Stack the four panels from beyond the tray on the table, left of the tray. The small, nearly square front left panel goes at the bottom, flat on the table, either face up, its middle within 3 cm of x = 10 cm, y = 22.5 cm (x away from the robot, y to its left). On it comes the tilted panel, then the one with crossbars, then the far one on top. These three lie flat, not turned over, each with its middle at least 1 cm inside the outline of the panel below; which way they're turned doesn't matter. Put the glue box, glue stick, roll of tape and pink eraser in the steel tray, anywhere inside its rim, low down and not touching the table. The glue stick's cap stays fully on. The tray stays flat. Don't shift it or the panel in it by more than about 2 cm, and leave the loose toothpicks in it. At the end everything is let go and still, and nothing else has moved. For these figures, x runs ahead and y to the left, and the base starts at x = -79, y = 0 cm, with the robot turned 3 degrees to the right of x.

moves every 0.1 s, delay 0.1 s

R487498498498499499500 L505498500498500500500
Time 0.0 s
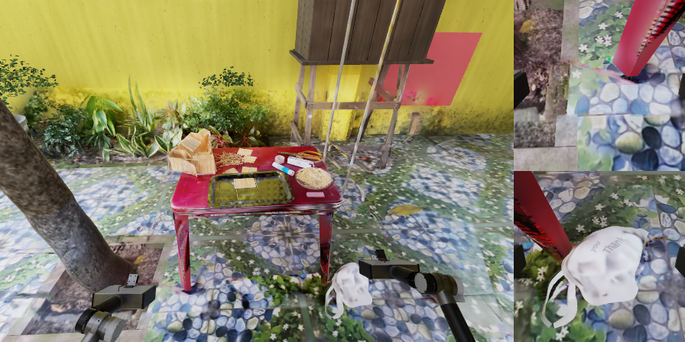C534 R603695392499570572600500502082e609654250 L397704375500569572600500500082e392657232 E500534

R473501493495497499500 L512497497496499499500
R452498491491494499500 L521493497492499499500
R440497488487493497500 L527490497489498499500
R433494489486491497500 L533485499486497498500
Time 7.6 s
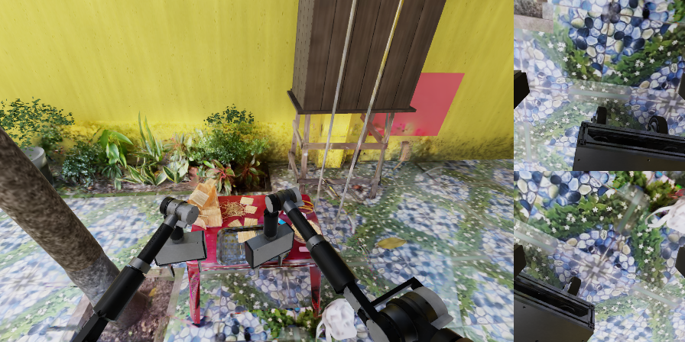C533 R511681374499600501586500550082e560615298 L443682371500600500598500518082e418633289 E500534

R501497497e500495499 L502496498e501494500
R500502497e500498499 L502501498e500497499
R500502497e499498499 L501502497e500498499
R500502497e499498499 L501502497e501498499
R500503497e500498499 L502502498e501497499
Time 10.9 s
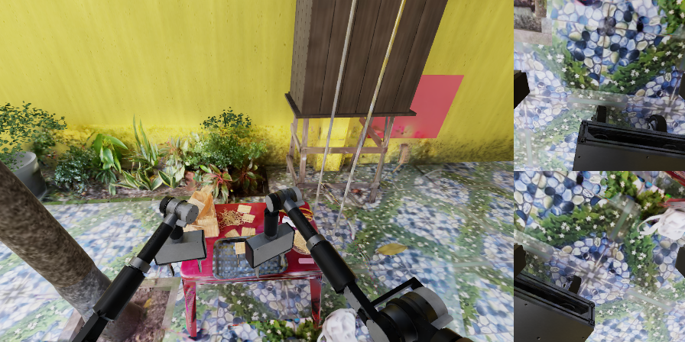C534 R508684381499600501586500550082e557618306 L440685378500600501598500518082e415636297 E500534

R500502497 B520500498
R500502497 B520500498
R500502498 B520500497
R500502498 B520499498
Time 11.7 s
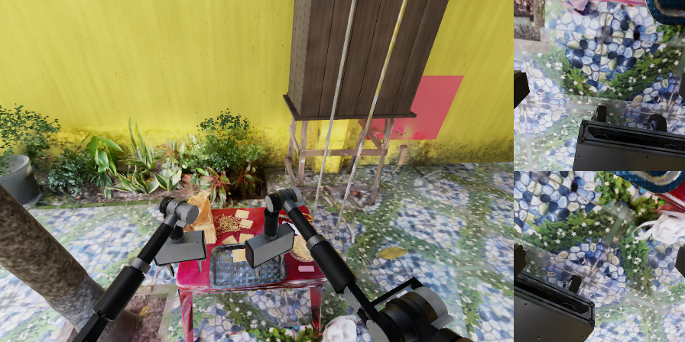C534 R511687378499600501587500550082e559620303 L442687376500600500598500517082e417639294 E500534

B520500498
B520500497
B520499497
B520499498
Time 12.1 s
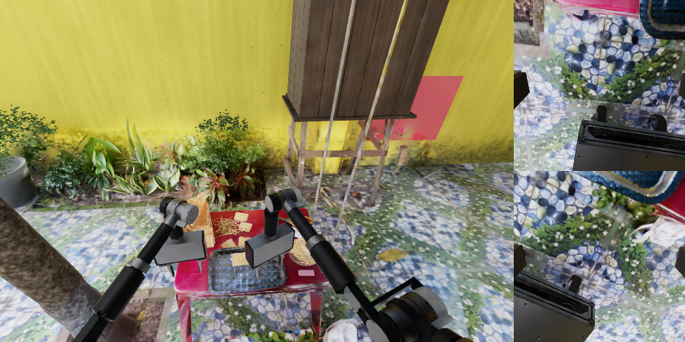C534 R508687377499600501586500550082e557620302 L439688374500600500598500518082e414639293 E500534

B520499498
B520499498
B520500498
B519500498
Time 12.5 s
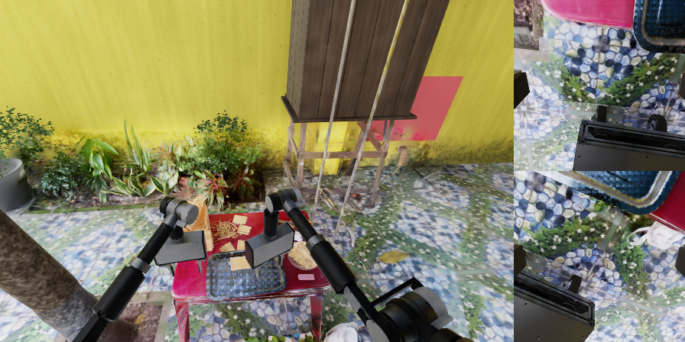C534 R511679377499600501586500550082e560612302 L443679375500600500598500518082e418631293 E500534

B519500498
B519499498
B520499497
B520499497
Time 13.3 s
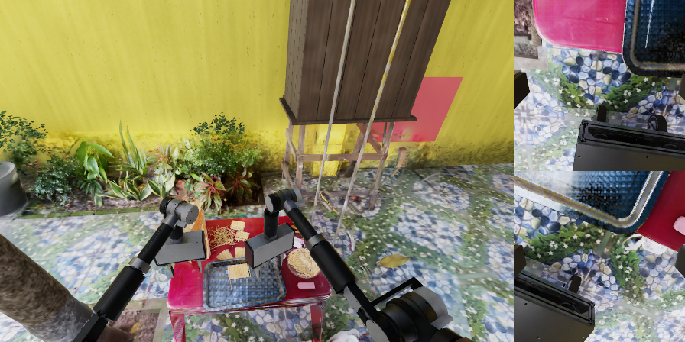C534 R510684378499600501587500550082e558617303 L441684376500600500598500518082e416636294 E500534

B520500498
B520500498
B520499498
B520499497
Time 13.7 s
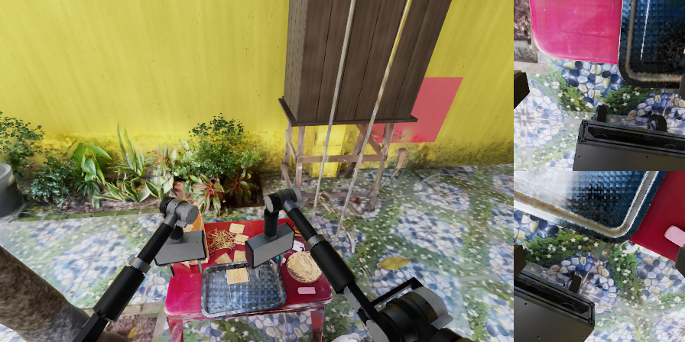C534 R506682375499600501586500550082e555616299 L438683372500600500598500518082e413635290 E500534

B520499497
B520499498
B520499498
B520499498
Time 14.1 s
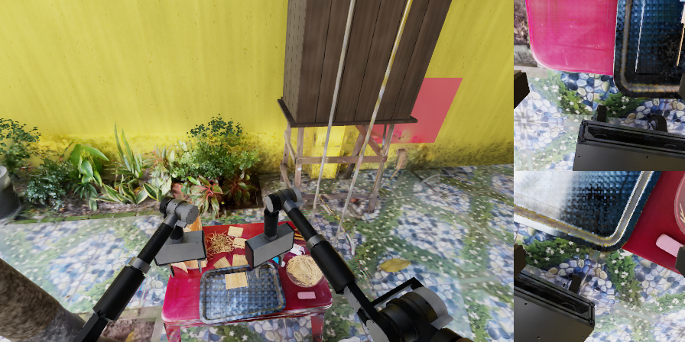C533 R511682379499600501586500550082e559616304 L442683377500600500598500518082e417634295 E500534

B520499498
B520500498
B520500498
B520500497
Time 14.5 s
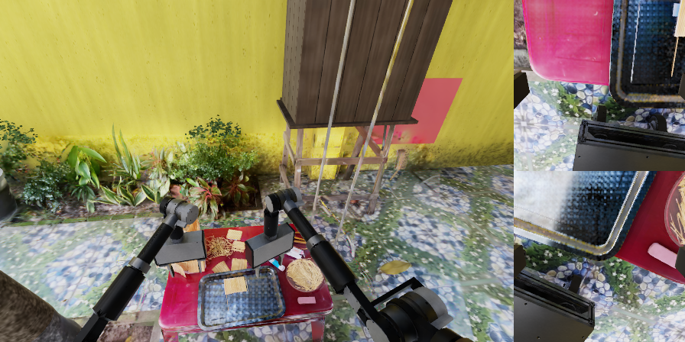C533 R507684381499600501587500549082e554617305 L438684380500600500599500516082e412636298 E500534

B520499498
B519499498
B519499498
B519499498
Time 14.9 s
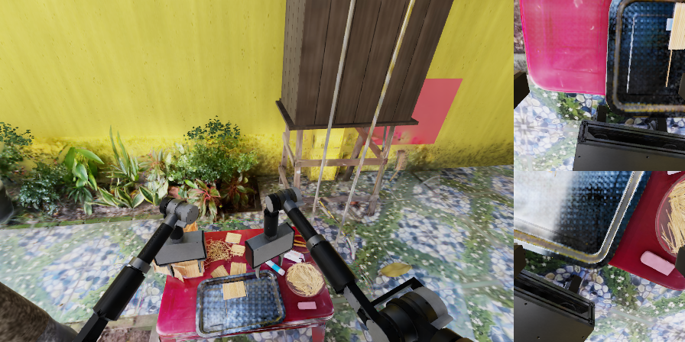C533 R511684378499600501587500550082e560618303 L443685376500600500598500518082e418636294 E500534

B520499497
B520499497
B520499498
B520500498
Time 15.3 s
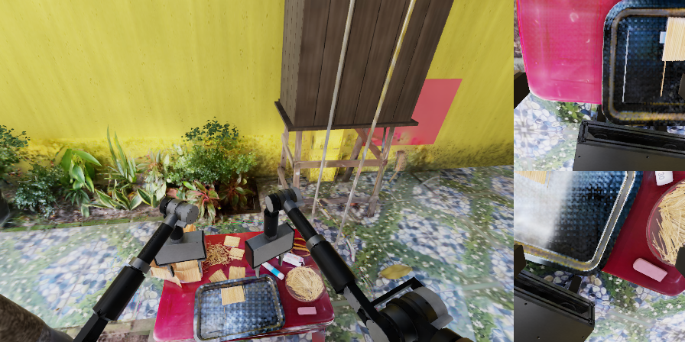C533 R511686378499600501587500549082e559619303 L442687377500600500599500517082e416638295 E500534

B520500498
B520500498
B520499498
B520499498
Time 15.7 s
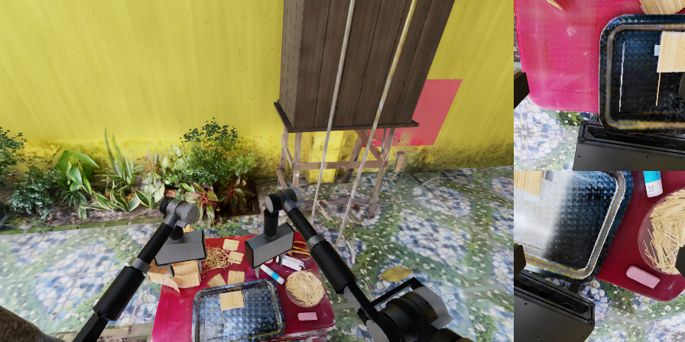C534 R511684379499600501587500550082e560617303 L442684377500600500598500517082e417636295 E500534

B520499498
B520499498
B520499498
B520499498
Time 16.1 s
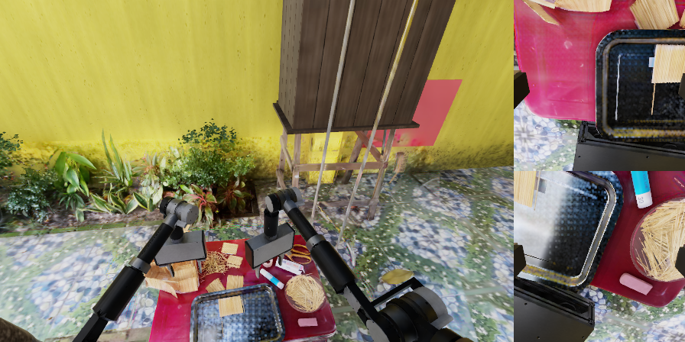C534 R508687376499600501587500550082e557620301 L439687374500600500599500517082e414639293 E500534

B520500498
B520500497
B520500497
B520499498
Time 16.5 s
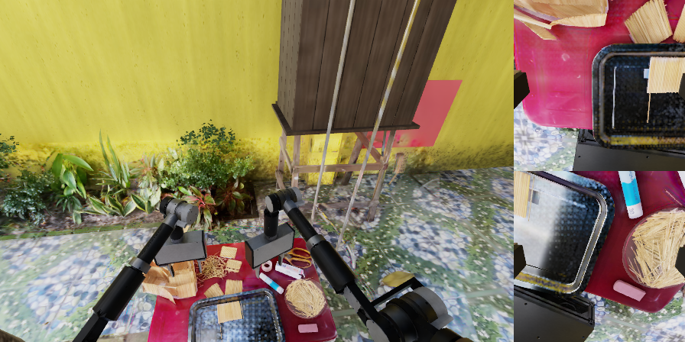C535 R508690375499600501587500550082e557623300 L440690373500600500599500517082e414642292 E500534

B520499498
B520499498
B520499498
B519499498
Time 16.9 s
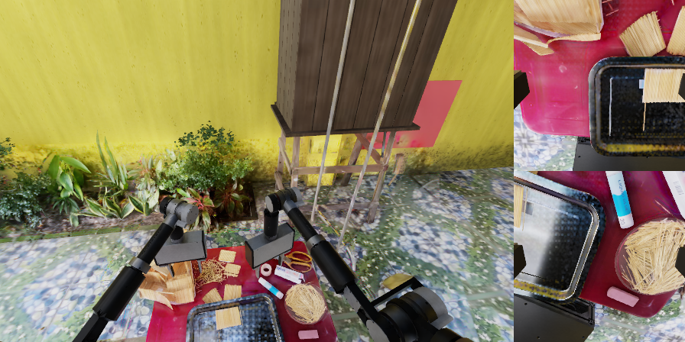C533 R509677380499600501587500550082e558610305 L440677378500600500599500517082e415629297 E500534

B519499498
B519499498
B520500497
B520500497
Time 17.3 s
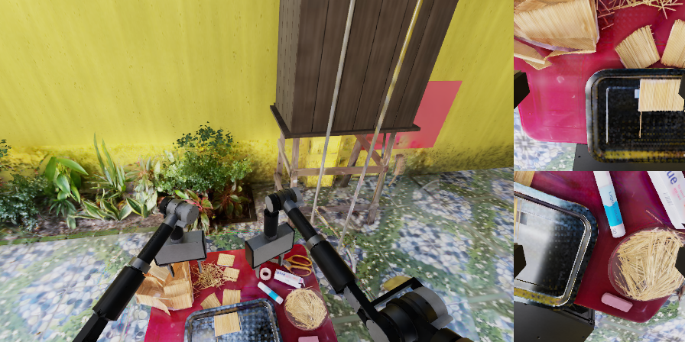C533 R509682378499600501586500550082e558616303 L441683375500600500598500518082e416635294 E500534

B520500498
B520499498
B520499498
B520499498
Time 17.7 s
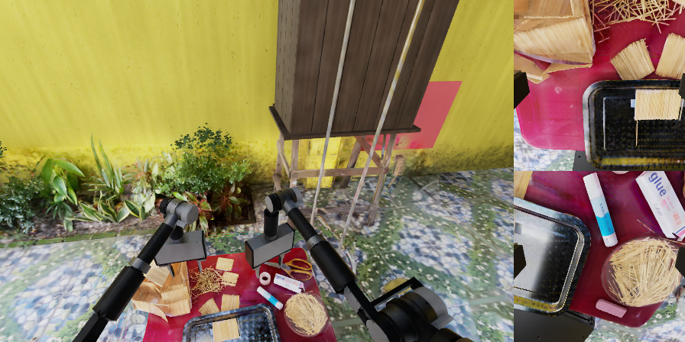C533 R509688382499600501587500550082e558621307 L440688380500600500598500517082e415640298 E500534

B520499498
B520499498
B520499498
B520500498
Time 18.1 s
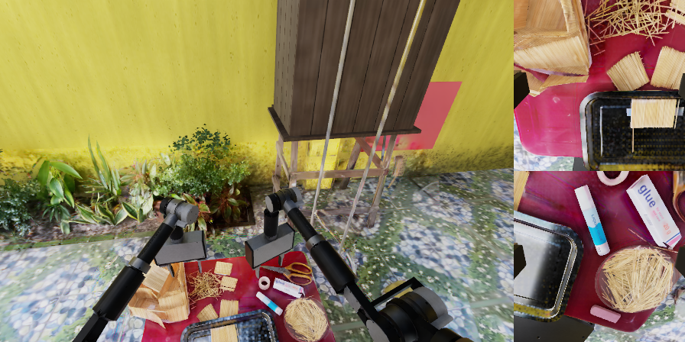C533 R508682380499600501587500550082e556615305 L439682378500600500599500517082e414634297 E500534

B520500497
B520500498
B520499498
B520499498
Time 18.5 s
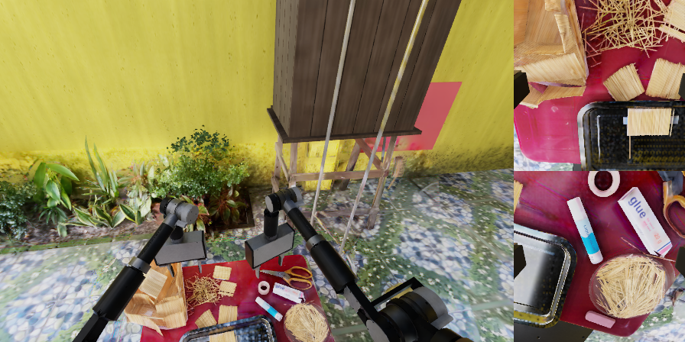C535 R512690372499600501587500550082e560623297 L443690371500600500599500517082e418642289 E500534

B520499498
B520499498
B520499497
B520499497
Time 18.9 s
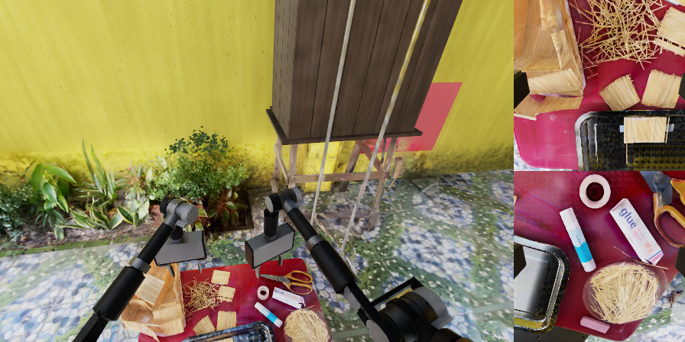C533 R508683377499600501587500550082e556616302 L439683375500600500598500517082e414635293 E500534

B520500497
B520500498
B520500498
B520499498
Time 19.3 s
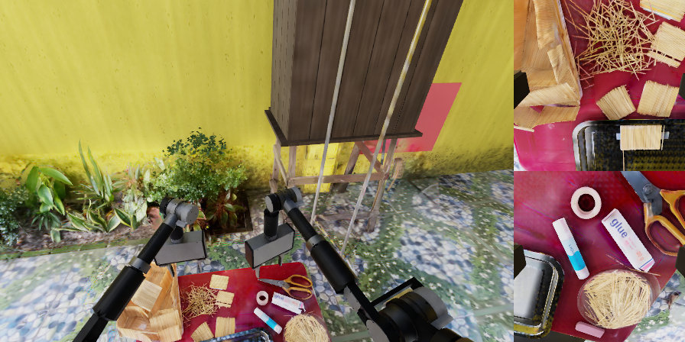C533 R509684378499600501587500549082e557617302 L441684376500600500599500516082e415636295 E500534

B520499498
B520499498
B519499498
B519499498
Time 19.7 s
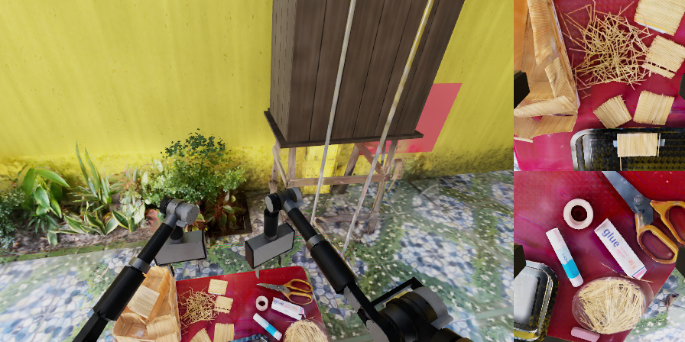C534 R508685378499600501587500549082e556618302 L439686376500600500599500517082e414637295 E500534

B519499498
B520500498
B520500498
B520500497
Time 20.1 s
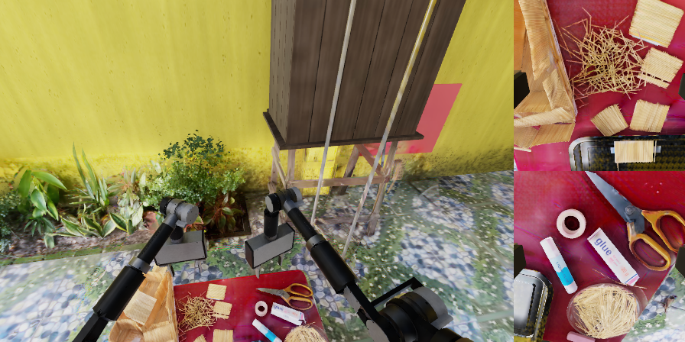C533 R512684378499600501586500551082e561617303 L443684376500600500598500518082e419636294 E500534

B520499497
B520499498
B520499498
B520499498
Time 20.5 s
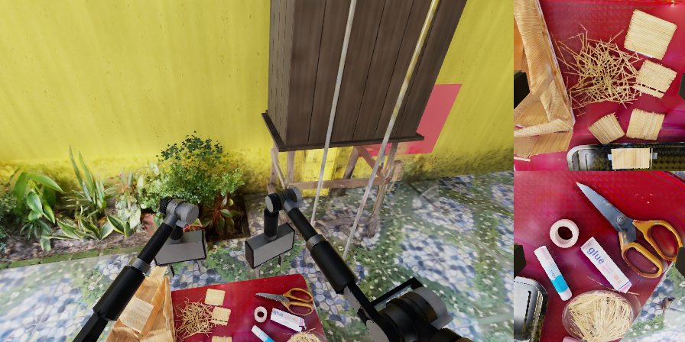C534 R511687377499600501587500550082e559620301 L442687375500600500598500517082e417639293 E500534

B520500498
B515500498
B510500499
B505499499
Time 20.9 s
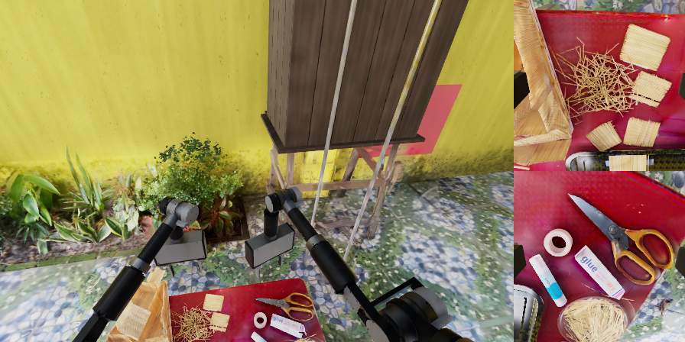C533 R507685380499600501586500551082e556619305 L438686377500600500598500518082e414637295 E500534

hold
hold
hold
E550661
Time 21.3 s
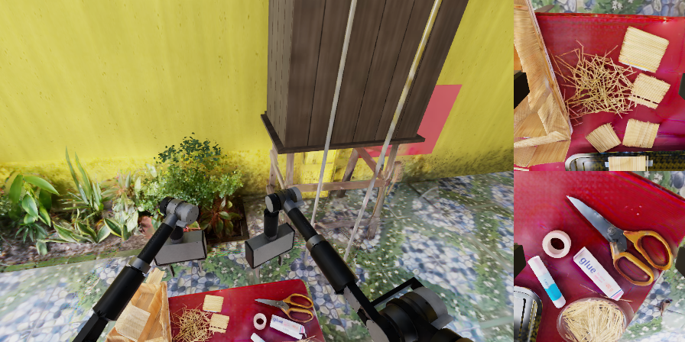C533 R505683378499600501587500550082e553616303 L436683376500600500599500517082e410635295 E501537

E550661
E519617
E501546
E501509
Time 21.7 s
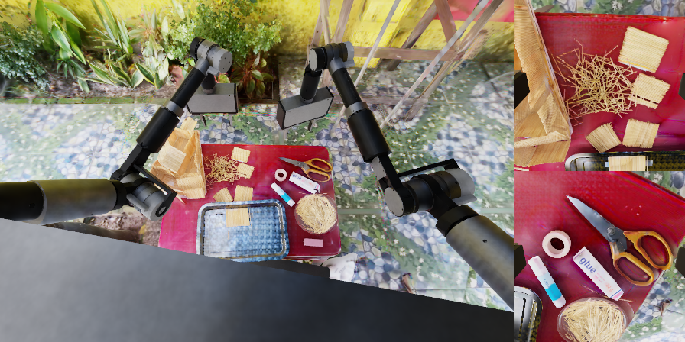C564 R533675369500600501594500534082e567608286 L464675379500600500600500500082e426627303 E510564

hold
hold
R495509492500490500482
R490517484500480500482
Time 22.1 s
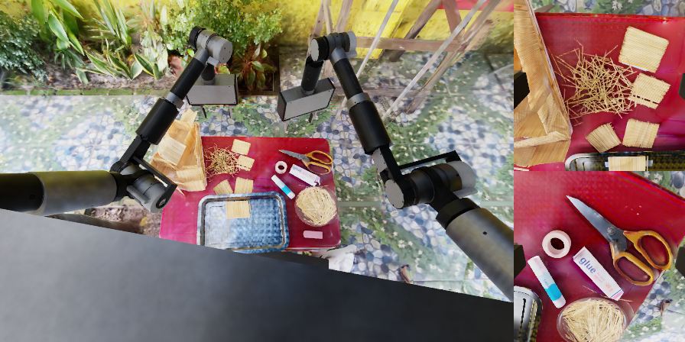C566 R532675368500600501593500537075e568608285 L465675379500600500600500500082e426626303 E510566

R487523479500469500500
R485526476500460500500
R486528477500458500500
R488528479500458500500e509514491
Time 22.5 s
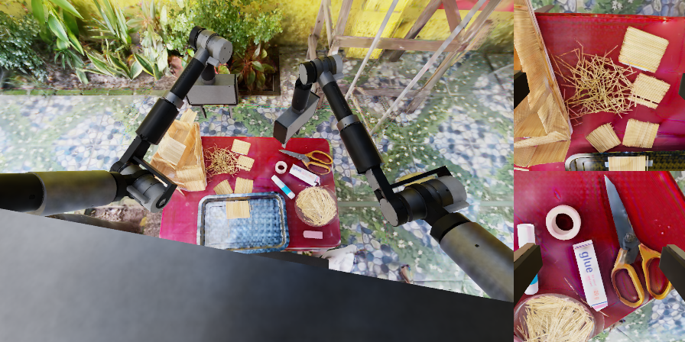C566 R526685359500600501562500579064e568616280 L465675379500600500600500500082e426626303 E510566

R489529481500458500500e510511493
R492531483500458499500
R494536486500465499500
R495539490500471500500
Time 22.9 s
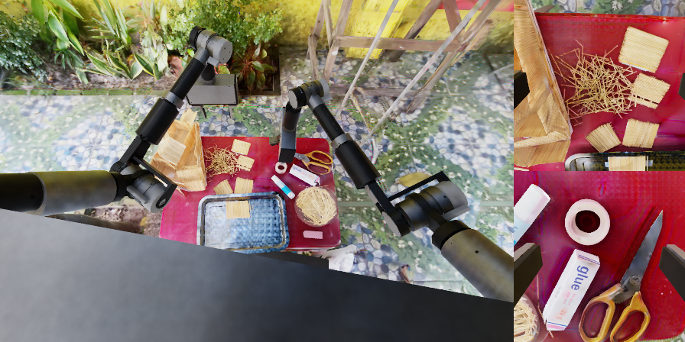C566 R521698352499600501502499600064e570620276 L465675379500600500600500500082e426626303 E510566

R498530494499485500500
R500519498
R500509499
hold
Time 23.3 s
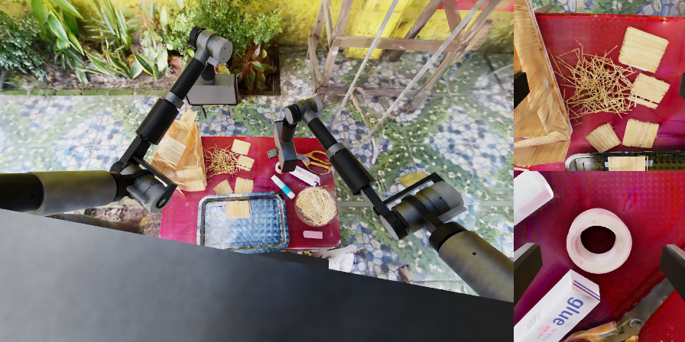C566 R521710349500600500484500599064e569621275 L465675379500600500600500500082e426626303 E510566

hold
hold
R501507500
R502514500
R501515499
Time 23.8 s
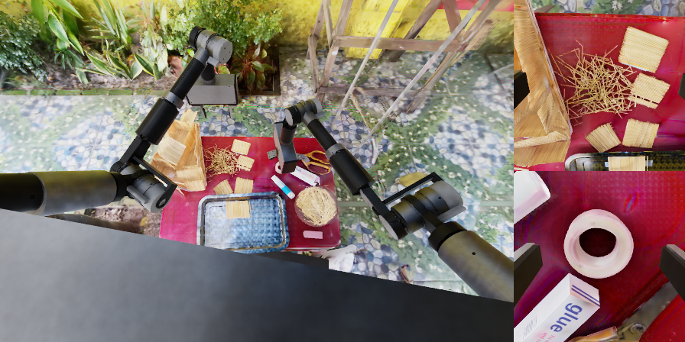C566 R521712349499600500483500599064e568621275 L465675379500600500600500500082e426626303 E510566

R500515499
R499511499500499499494
R500507499500500499494
R500502500500500500487
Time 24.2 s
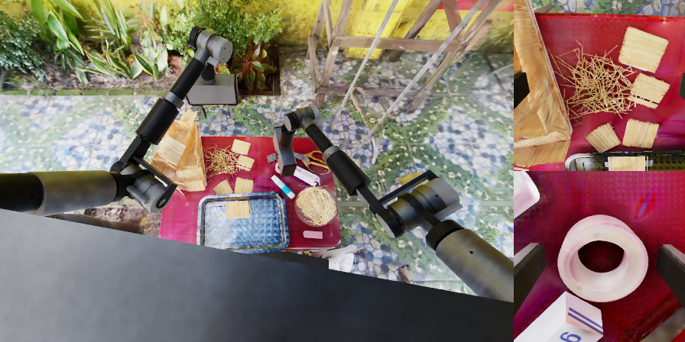C566 R521718349500600500483500599059e566619276 L465675379500600500600500500082e426626303 E510566

R500500500500500500487
R500500501500500500487
R501500500500500500487
R500499500500500500487
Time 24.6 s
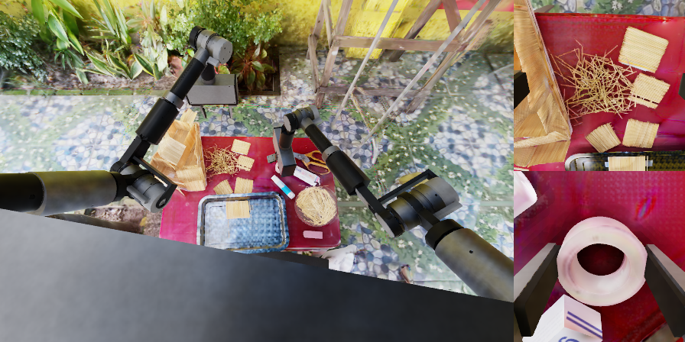C566 R521718349500600500483500599041e566619276 L465675379500600500600500500082e426626303 E510566

R500499500500500500494
R500500500500500500494
R500488500500500500494
R500475500500500500504
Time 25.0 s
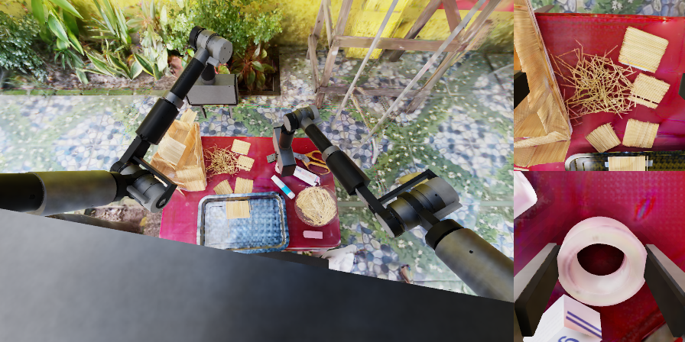C566 R521717349500600500483500598041e566619276 L465675379500600500600500500082e426626303 E510566

R500475500
R501476500
R501487501e510501503
R500497501e507499504
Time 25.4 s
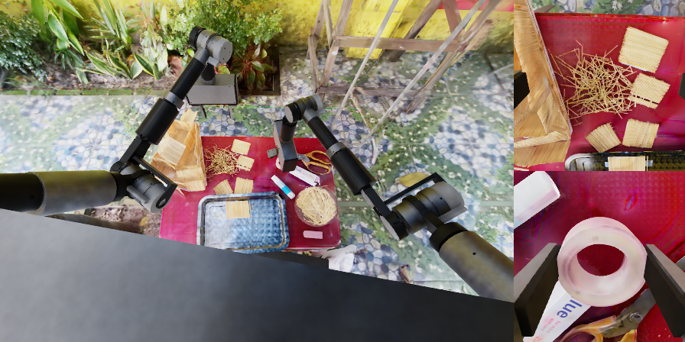C566 R520707349500600500482500598041e569621275 L465675379500600500600500500082e426626303 E510566

R502500501
hold
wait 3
R496499488
R491499476
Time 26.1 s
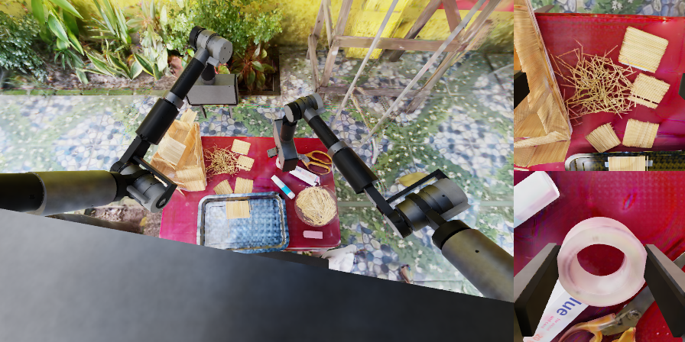C566 R521707348500600500483500598041e571622274 L465675379500600500600500500082e426626303 E510566

R485500457
R480499445
R478500440
R478500439
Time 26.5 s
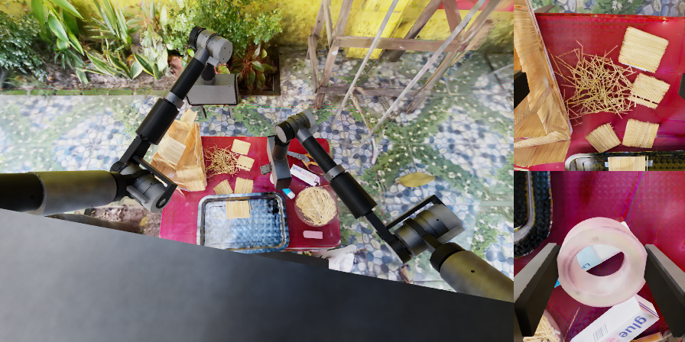C566 R514706330500600500483500599041e573631263 L465675379500600500600500500082e426626303 E510566

R481505445e506517471
R484511454e506512477
R492520474
R496526489
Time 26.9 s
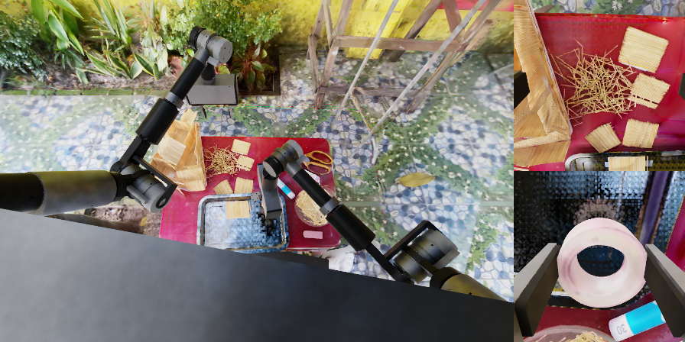C566 R506709309500600500483500599041e574638251 L465675379500600500600500500082e426626303 E510566

R500520497
R501513498
R500506499500500500514
R500503500500500500512
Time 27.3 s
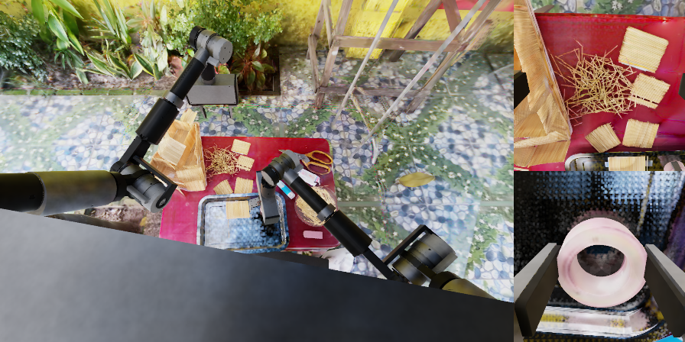C566 R506716308500600500483500599050e574639250 L465675379500600500600500500082e426626303 E510566

Re504499504
Re504499504
hold
hold
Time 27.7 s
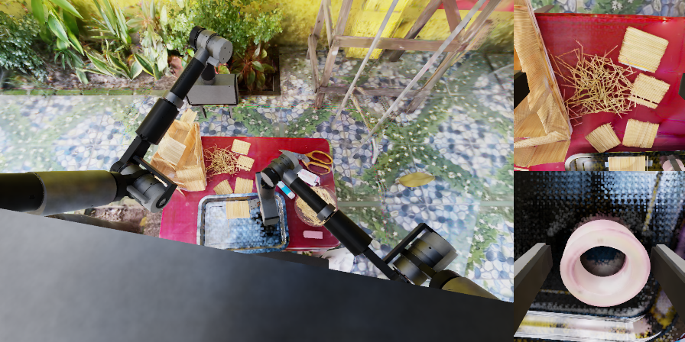C566 R505717307499600500483500598053e574639250 L465675379500600500600500500082e426626303 E510566

hold
R500487500
R500476500
R504470506501505500500
R509466511500510500500
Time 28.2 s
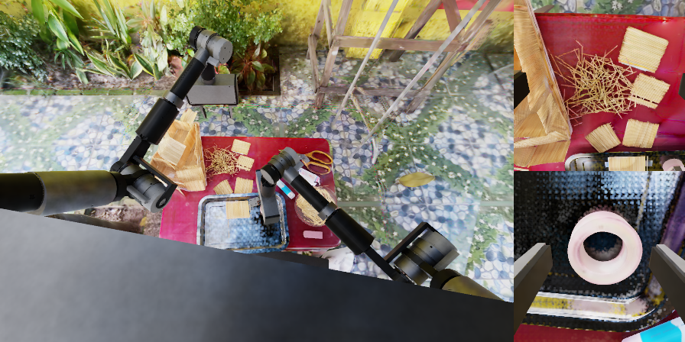C566 R506709307500600500486500599053e576638252 L465675379500600500600500500082e426626303 E510566

R523477526500516501500
R535488540501521501500
R542494545500525500500
R545496548500528500500e517490522
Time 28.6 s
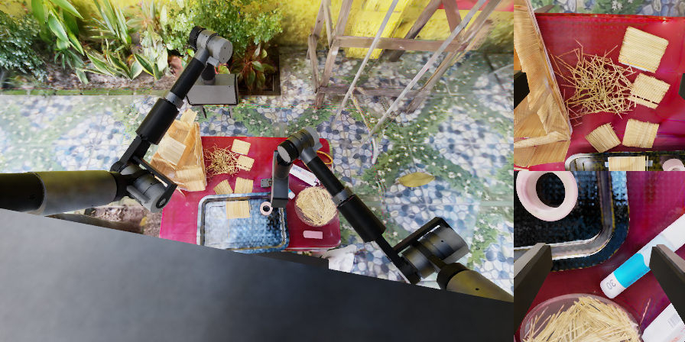C566 R517702320499600500511500599053e579637256 L465675379500600500600500500082e426626303 E510566

R545499547500526500500e517489524
R545500547500523499500
R532508534500515500500
R520516522500509500500
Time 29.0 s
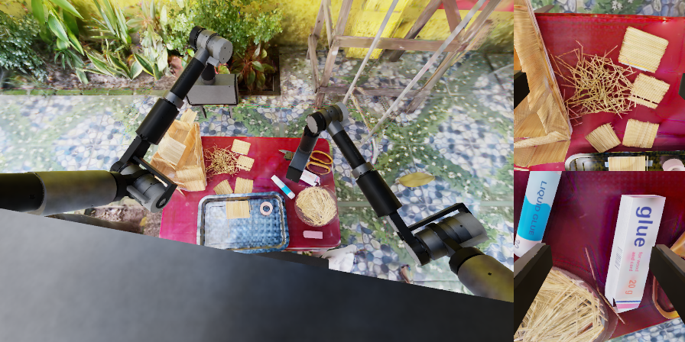C566 R535702339499600501546500589053e585633264 L465675379500600500600500500082e426626303 E510566

R510517510500504500500
R503515502
R500508499
R500502499
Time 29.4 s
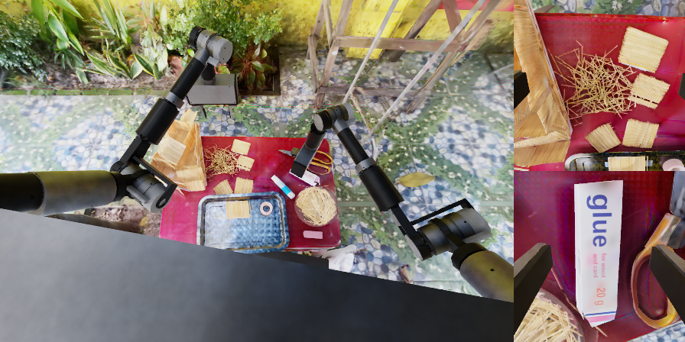C566 R540709344499600501551499586053e585631266 L465675379500600500600500500082e426626303 E510566

hold
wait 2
R501507499499501500495
R502514498499502500495
R501514498
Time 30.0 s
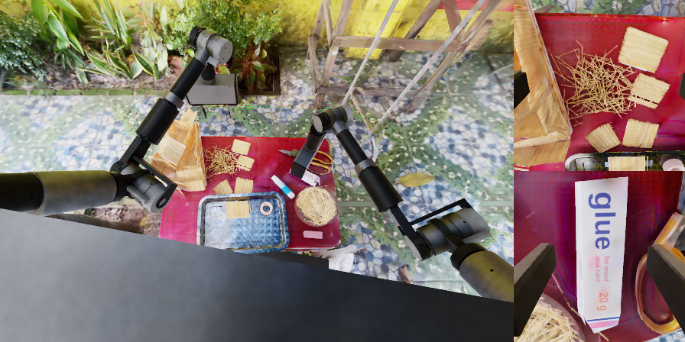C566 R540711344499600500552500585049e585631266 L465675379500600500600500500082e426626303 E510566

R500513499
R500510500500500499494
R500506499500500499494
R500502499500500500487
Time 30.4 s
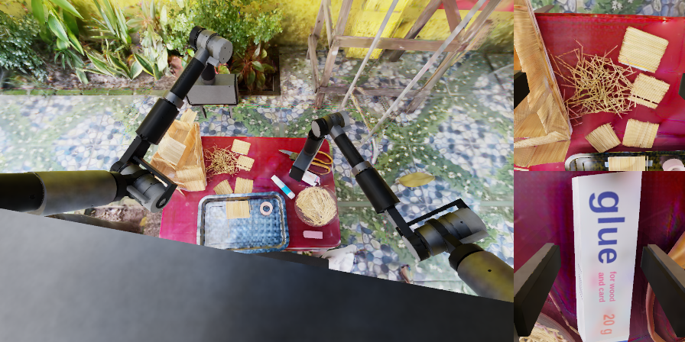C566 R540716343499600500553500585043e584632266 L465675379500600500600500500082e426626303 E510566

R500501500500500500487
R500500500500500500487
R500500500500500500487
R500500500500500500487
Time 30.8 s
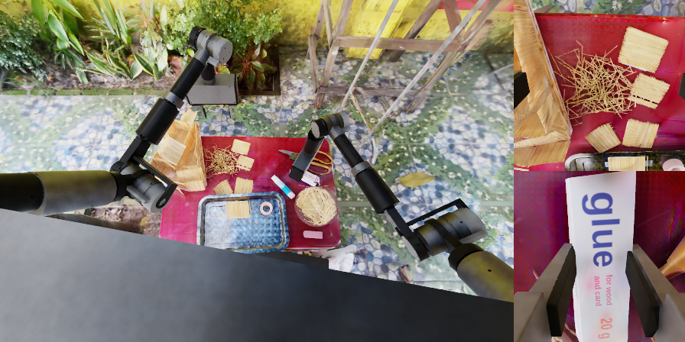C566 R540717343500600500553500585024e584632266 L465675379500600500600500500082e426626303 E510566

R500499500500500500494
R500499500500500500494
R500488500500500500494
R500476500500500500504
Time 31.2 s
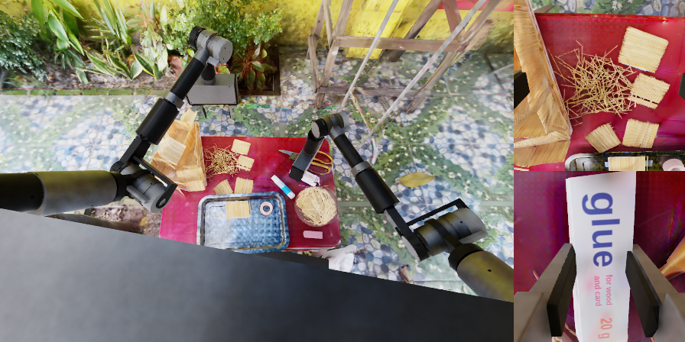C566 R540716343500600500553500585024e584632266 L465675379500600500600500500082e426626303 E510566

R500474500
R500475501
R500486501
R500496501e505499502
